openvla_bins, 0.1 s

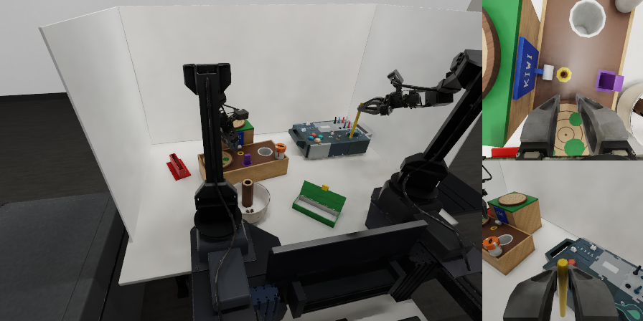R 473 -208 920, -73 0 68, 60 -48 64, 11. L -36 -55 970, 31 66 69, 48 51 -71, 23. Camera 664, 0 -81 -59

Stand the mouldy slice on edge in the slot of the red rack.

128 128 128 128 128 128 0 128 131 130 128 129 128 83
